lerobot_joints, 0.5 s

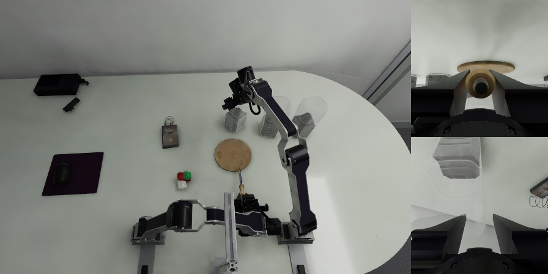R joints 21 130 128 -53 -9 -11, 522 -55 208, 46 36 -81, -59 81 2, 44. L joints -90 126 82 -47 -52 -91, 141 -95 61, 79 1 -62, -2 100 0, 24. Camera -127 41 989, 51 2 -86, 0 -100 -2
{"right_j1.pos": 21.1, "right_j2.pos": 130.1, "right_j3.pos": 128.1, "right_j4.pos": -52.9, "right_j5.pos": -9.3, "right_j6.pos": -11.3, "right_grip.pos": 50, "left_j1.pos": -90.1, "left_j2.pos": 125.6, "left_j3.pos": 81.7, "left_j4.pos": -47.3, "left_j5.pos": -51.8, "left_j6.pos": -91.3, "left_grip.pos": 28}

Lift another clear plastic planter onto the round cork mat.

{"right_j1.pos": 18.0, "right_j2.pos": 121.5, "right_j3.pos": 125.6, "right_j4.pos": -58.3, "right_j5.pos": -7.8, "right_j6.pos": -11.2, "right_grip.pos": 50, "left_j1.pos": -90.1, "left_j2.pos": 125.6, "left_j3.pos": 81.7, "left_j4.pos": -47.3, "left_j5.pos": -51.8, "left_j6.pos": -91.3, "left_grip.pos": 0}
